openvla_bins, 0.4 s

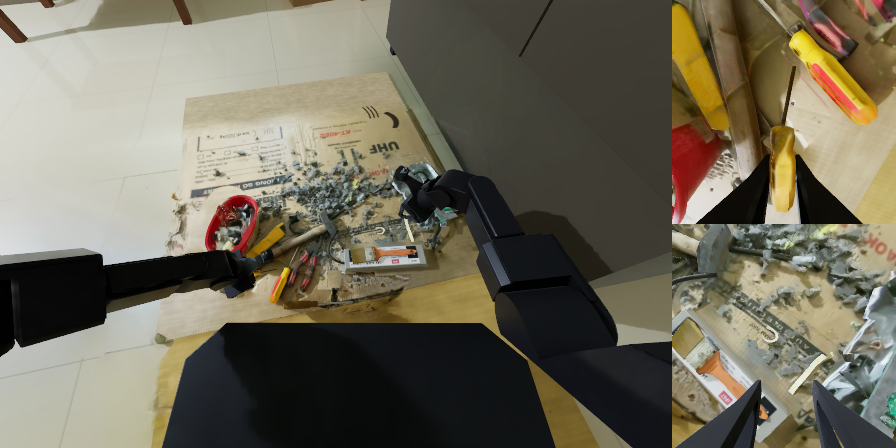R 197 -40 718, -30 23 93, 65 -66 38, 42. L -238 145 702, 10 29 95, 43 85 -30, 20. Base. Camera 745, -1 -50 -86

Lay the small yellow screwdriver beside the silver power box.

128 128 128 128 128 128 107 136 128 122 128 133 128 21 128 128 128
